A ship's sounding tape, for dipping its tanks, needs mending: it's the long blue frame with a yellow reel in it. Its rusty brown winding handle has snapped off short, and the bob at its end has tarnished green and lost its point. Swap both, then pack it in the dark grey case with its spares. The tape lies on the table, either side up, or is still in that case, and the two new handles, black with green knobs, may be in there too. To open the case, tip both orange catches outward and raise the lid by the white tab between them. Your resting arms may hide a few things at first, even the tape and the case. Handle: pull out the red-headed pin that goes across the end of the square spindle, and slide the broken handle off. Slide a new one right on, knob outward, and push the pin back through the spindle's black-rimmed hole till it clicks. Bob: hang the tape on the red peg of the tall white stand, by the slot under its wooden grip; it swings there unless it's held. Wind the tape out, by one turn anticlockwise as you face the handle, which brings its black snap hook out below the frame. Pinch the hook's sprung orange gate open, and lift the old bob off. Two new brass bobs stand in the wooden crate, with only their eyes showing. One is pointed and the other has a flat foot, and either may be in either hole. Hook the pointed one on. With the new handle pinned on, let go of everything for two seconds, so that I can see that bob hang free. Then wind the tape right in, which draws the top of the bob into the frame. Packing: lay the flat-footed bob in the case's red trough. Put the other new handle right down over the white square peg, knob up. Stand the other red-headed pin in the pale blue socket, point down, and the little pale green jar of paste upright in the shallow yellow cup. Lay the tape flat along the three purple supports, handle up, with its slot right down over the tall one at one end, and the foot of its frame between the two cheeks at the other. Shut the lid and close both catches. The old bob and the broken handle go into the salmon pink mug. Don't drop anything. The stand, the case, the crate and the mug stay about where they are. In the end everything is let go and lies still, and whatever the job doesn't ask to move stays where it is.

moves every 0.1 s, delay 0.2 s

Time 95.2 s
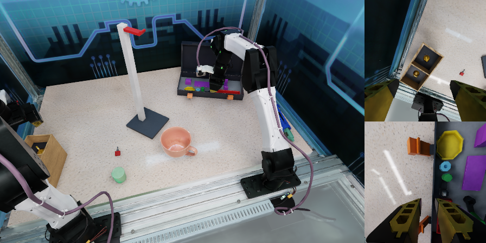C549 R539661440478597490510512599028 L386622347485597520580500560093

R475466497515503504500
R473472497514503504500
R470474497514503504500
R464473490514503504500
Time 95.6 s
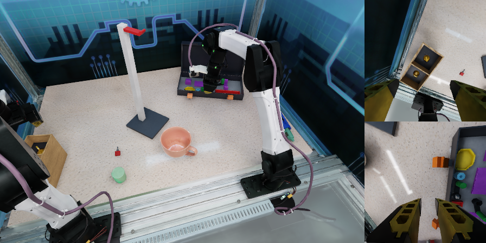C549 R531653429481598492510511599028 L386622347485597520580500560093

R468471496515502505500
R468470496515503506500
R468471495515504507500
R465473488514505507500
